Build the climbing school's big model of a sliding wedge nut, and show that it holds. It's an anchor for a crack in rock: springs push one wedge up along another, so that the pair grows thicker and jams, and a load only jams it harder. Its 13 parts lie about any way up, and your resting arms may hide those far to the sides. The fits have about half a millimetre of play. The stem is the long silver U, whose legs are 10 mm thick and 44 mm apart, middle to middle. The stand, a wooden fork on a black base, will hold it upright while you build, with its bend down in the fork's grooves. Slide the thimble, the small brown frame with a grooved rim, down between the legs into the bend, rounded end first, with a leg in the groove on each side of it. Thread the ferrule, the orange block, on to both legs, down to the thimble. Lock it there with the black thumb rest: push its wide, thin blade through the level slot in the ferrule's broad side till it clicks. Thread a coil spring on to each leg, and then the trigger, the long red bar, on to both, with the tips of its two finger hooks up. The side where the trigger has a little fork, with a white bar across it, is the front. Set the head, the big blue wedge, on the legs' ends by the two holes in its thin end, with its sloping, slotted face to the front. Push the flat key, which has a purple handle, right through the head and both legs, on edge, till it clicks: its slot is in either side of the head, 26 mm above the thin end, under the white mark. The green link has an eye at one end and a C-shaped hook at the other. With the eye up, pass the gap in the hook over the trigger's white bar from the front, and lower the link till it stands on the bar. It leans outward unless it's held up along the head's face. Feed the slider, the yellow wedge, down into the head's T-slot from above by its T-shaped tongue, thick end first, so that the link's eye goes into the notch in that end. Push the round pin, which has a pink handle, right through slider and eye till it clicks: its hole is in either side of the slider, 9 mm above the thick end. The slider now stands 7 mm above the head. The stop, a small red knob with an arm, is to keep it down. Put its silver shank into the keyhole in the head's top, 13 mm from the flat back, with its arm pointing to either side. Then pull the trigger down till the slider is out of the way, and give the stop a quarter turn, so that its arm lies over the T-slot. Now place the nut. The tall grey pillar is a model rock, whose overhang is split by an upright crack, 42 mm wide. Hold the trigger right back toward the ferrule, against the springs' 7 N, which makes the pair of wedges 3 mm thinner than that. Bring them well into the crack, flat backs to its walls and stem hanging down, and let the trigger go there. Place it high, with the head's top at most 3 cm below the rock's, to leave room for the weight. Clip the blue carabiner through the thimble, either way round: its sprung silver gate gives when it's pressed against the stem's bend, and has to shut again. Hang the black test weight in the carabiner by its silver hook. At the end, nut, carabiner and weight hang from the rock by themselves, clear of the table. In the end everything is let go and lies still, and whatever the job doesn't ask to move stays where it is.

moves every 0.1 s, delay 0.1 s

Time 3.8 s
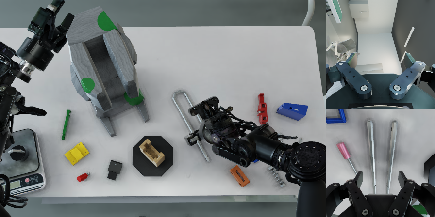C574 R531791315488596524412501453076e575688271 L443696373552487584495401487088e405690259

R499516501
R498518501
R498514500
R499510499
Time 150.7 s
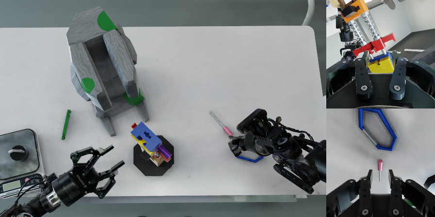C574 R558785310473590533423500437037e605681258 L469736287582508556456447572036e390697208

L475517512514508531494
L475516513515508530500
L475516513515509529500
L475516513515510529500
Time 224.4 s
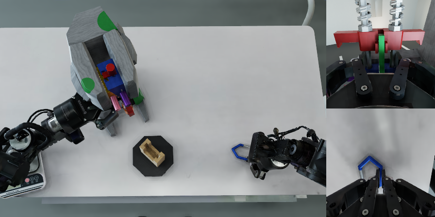C574 R570797291474596506474499403007e602681260 L476710325587485548452500588054e395689248

L500510499
L500509499
L500509499
L500509499
L500509499
L500509499
L500509499
L500508499
L500506499
L500505499
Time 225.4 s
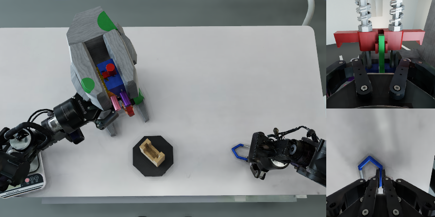C574 R570797291474596506474499403007e602681260 L476710325587485548452501588054e395689248

L500504499
L500502499
L500501499
hold
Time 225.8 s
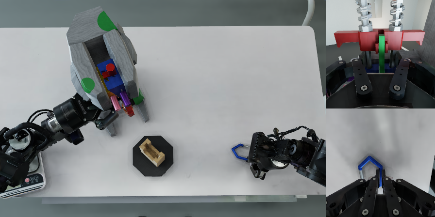C574 R570797291474596506474499403007e602681260 L476710325587486548451502587055e395688248

hold
hold
hold
L500503499500500501514
L500505499500500501510
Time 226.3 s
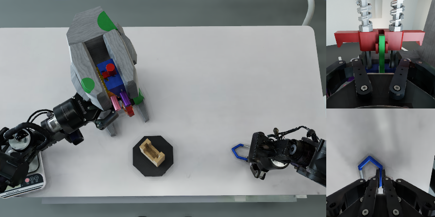C574 R570797291474596506474499403007e602681260 L476710325586487548451502587055e395688248

L500507499500500500508
L500510498
L500512498
L500513498
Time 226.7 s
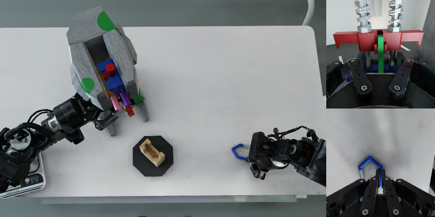C574 R570797291474596506474499403007e602681260 L476711325586485548451501587063e395689248

L501511498
L501509498
L500508498
L500508497
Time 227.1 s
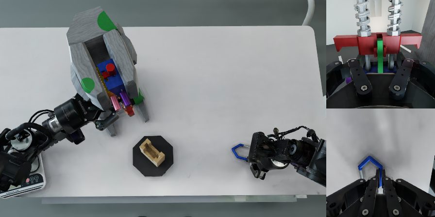C574 R570797291474596506474499403007e602681260 L476712325586485548451501587063e396690249

L500508498
L500506498
L500506498
L500505498
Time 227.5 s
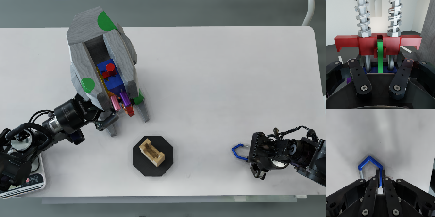C574 R570797291474596506474499403007e602681260 L476712325586485549451501587063e396690249

L500504499
L500504499
L500504499
L500504499
L500504499
L500504499
L500503499
L500503499
L500503499
L500503499
L500503499
L500503499
L501503498499500501460
L501502497499500501460
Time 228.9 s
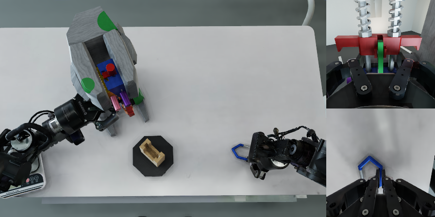C574 R570797291474596506474499403007e602681260 L476713325586486548451501587054e396690248

L500502498499500501460
L500502499499500501460
L500500499499500500460
L501498499
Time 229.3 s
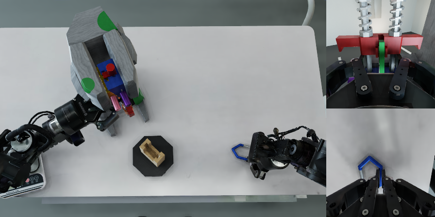C574 R570797291474596506474499403007e602681260 L476713325586487549451502587054e395689248

L501496499
L501495499
L501493499
L501491499
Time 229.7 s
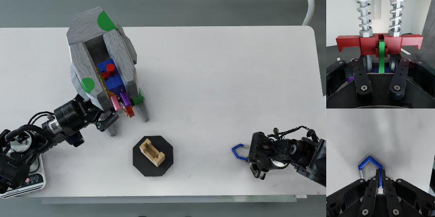C574 R570797291474596506474499403007e602681260 L476713325586488549450503587054e395689248

L501491499
L501492500
L501492500
L501492500
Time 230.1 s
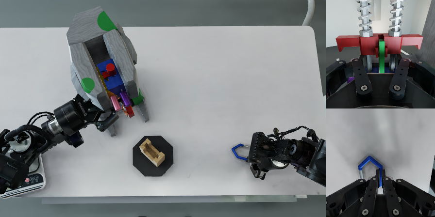C574 R570797291474596506474499403007e602681260 L476712325586489550450503587054e394688248

L501492500
L501492500
L501492500
L501492500
L501490500
L501488501503500499490
L501487502504500498490
L501485502504500498490
L501484503504500497490
L502482503504500497490
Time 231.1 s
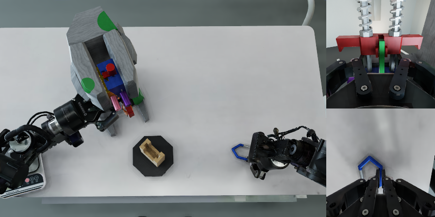C574 R570797291474596506474499403007e602681260 L476712325586489550450503587054e394688248

L502480504504500497490
L502479505505499497490
L502479504505499496490
L501479504505500496490
L501479504504500496490
L501480504504499497490
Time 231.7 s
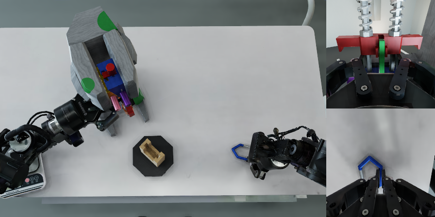C574 R570797291474596506474499403007e602681260 L476711325586488550450502587054e394688248

L501484504504499497490
L501485503504500497490
L501485503503500497490
L501485503503499498490
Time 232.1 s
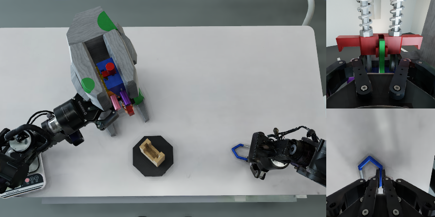C574 R570797291474596506474499403007e602681260 L476710325586487549450502587054e394688248

L501487503503499498490
L501488503503500498490
L501488503503500498490
L501488503503500498490
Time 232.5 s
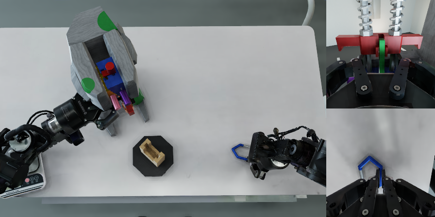C574 R570797291474596506474499403007e602681260 L476710325586487550450502587054e394688248

L501488503503500498490
L501488503503500498490
L501488503503500498490
L501488503503500498490
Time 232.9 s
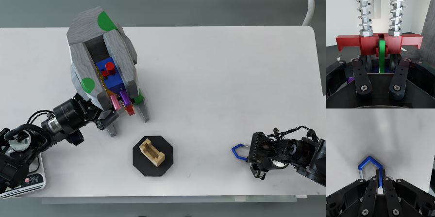C574 R570797291474596506474499403007e602681260 L476710325586487550450501587054e394688248

L501488503503500498490
L501488503502499498490
L501488503502499498490
L501488502503500498490
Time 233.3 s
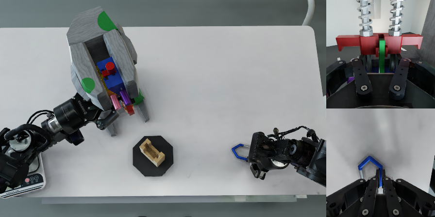C574 R570797291474596506474499403007e602681260 L476710325586487550450502587054e394688248

L501488502503500498490
L501488503503500498490
L500488502503500498490
L500489502503500498490
L500492502502500499490
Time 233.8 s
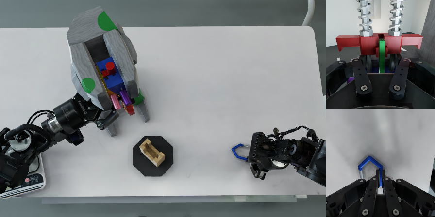C574 R570797291474596506474499403007e602681260 L476710325586487550450502587054e394688248

L500495501501500499490
L500496500501500500490
L500499500500500500490
L500502499499500501490
L500503499
L500502499499500501520
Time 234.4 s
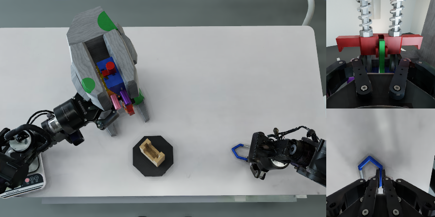C574 R570797291474596506474499403007e602681260 L476710325586488550450502587054e394687248

L500502499499500501520
L501502499500500501517
L502501496500501500505
L502501496
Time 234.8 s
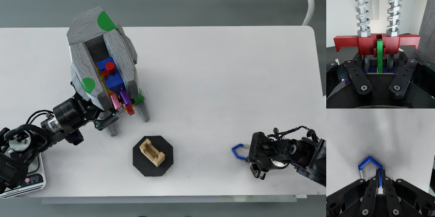C574 R570797291474596506474499403007e603680260 L476710326585488551449502586072e394687247

L502501496
L502501496
L502502496
L502501496
L502501496
L502501496
L502501496
L502501496
L503501496
L502501496
R499486500 L493504489
R499472500 L484506482
R500500500 L500500500
R500500500 L500500500500500500500
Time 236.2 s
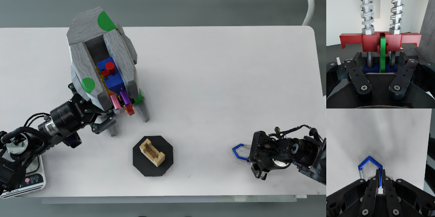C574 R570793290474596506474499403007e604677260 L474710324586488550450502586073e393687246

R499498495 L502500501
R499493502 L499501498
R501499502 L500502499
L500503499
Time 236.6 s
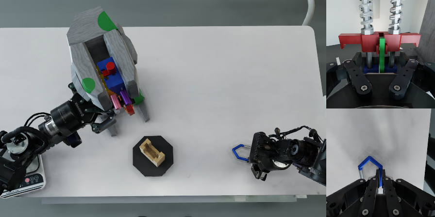C574 R570792289474596506474499403007e604677260 L474710324585487550449502586073e393687247

L500504499
L499505499
L499506499
L499507499
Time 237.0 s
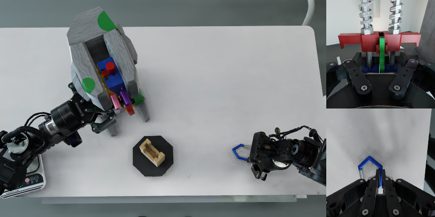C574 R570792290474596506474499403007e604677260 L474710324585486550450501586073e394688247

L499508499
L499508499
L499509498
L498509498
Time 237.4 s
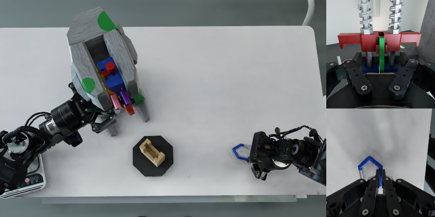C574 R570792290474596506474499403007e604677260 L474710324585485550450501586073e394688247

L498511498498500501460
L499513498498500501460
L497514498498500502462
L495515496498500502471
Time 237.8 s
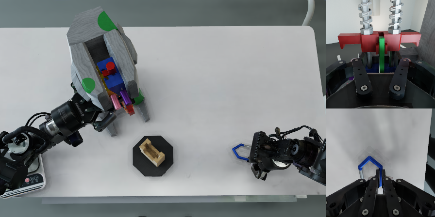C574 R570792290474596506474499403007e604676260 L474710324585484550450501586054e394689247

L495515496497500502472
L500500500500500500472
hold
hold
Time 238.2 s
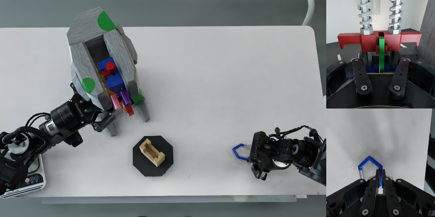C574 R570792290474596506474499403007e604676260 L474710324585483550450501586054e394689247

L499502499
L499502499
L500504499499500500516
L500505500500500500516
L500506500500500500513
L500509497
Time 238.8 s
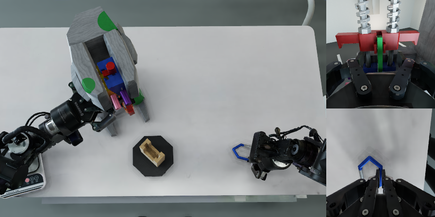C574 R570792290474596506474499403007e604676260 L474709325585482550449500586067e394689247

L498511495
L496512495
L494514494497500502500
L493515494497500503500
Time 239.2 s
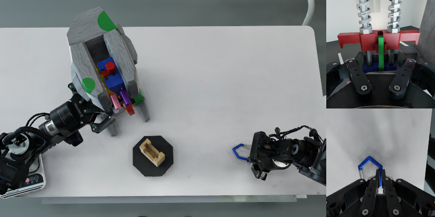C574 R570792290474596506474499403007e604676260 L473710324585481550449500586068e394690246

L494514494497500503500
L495514494497500503500
L495514493496501503500
L494515493496501503500
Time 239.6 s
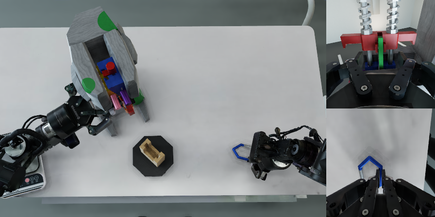C574 R570792290474596506474499403007e604676260 L471711322585483550449499586068e393689245

L495514493497500503500
L497513495497500502500
L498511496497500501500
L499511497497500502500
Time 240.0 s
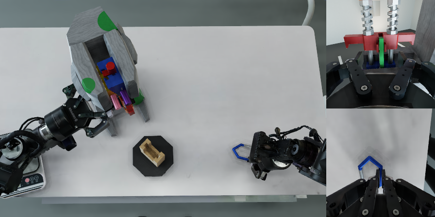C574 R570792290474596506474499403007e604676260 L470712322585484550449500586068e392688244

L499511497497500502500
L499510497e500504496
L499510497
L499507498
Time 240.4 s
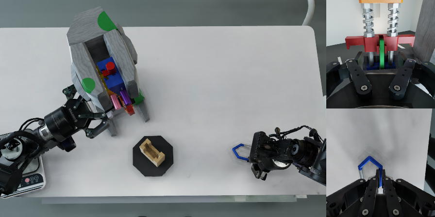C574 R570792290474596506474499403007e604676260 L470714321585486550449501586068e392689244

L500505498
L500502500
hold
hold
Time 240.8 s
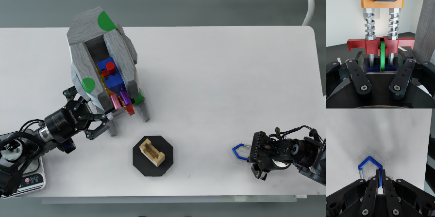C574 R570792290474596506474499403007e604676260 L470714321585487550449501586068e392689243

hold
hold
R497488500 L495506490497500499500
R494476500499500501494 L490512480494499499500
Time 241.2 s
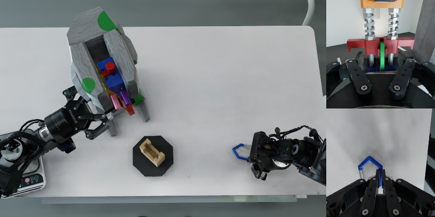C574 R570791290474596506474499403007e604675260 L469715320585487550449502586068e391689242

R476472503500500505494 L486519473486496497500
R461475504501500508494 L484523471478494495500
R447474503501500509494 L484524467472493494460
R443471503500501510494 L484521466470491494460
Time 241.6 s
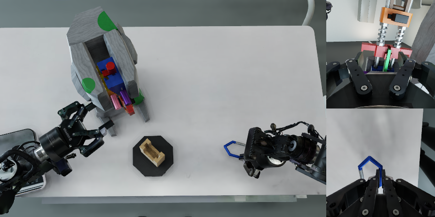C574 R557780291466594506473497404007e605670260 L464723309581497559444529578057e387684234

R438469503500500511494 L486518466469491493468
R440469503501501509494 L487517467468491492487
R439470501501501509494e483493513 L490516469469491491500
R438470500500501509494e480494514 L493516470470491491500
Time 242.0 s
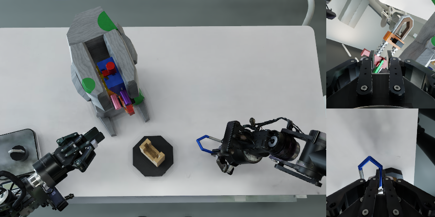C574 R532768292453588508471493405007e600669264 L459730296573517566441565548026e382674226

R438473501501500508494 L496515471473492491500
R436474500501500508494 L499515472475492491500
R436478497500501508494 L500515475477493492500
R436480497500501509494 L502514476480494492500
